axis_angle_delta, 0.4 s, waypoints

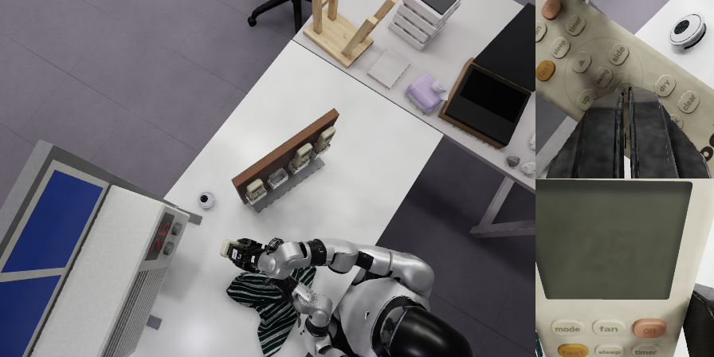R 421 53 203, 64 16 -75, 29 -96 5, 47. L 363 39 181, 97 -14 -22, -25 -70 -67, 0. Camera 352 8 1089, 12 -19 -97, -85 -53 0

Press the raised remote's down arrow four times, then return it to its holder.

right position: -0.2 0.2 -0.3; rotation: -0.66 0.56 0.51 0.8; gripper: 0.1
left position: 0.0 0.0 0.0; rotation: 0.56 -0.65 0.52 0.4
